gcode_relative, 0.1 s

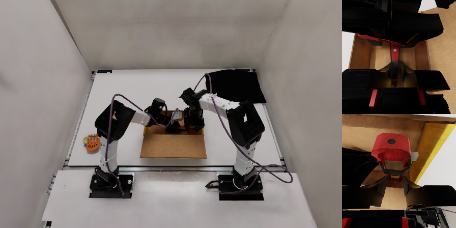R 266 -92 60, 7 7 -99, 1 -100 -7, 44. L 298 -27 21, -2 -89 -46, -100 2 0, 24. Camera -209 2 946, 54 2 -84, 1 -100 -2

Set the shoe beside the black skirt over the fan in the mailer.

T1 G91 G1 X0.0 Y0.0 Z0.0 A0.0 B0.0 C0.0 S0.0
T2 G91 G1 X0.0 Y0.0 Z0.0 A0.0 B0.0 C0.0 S0.0
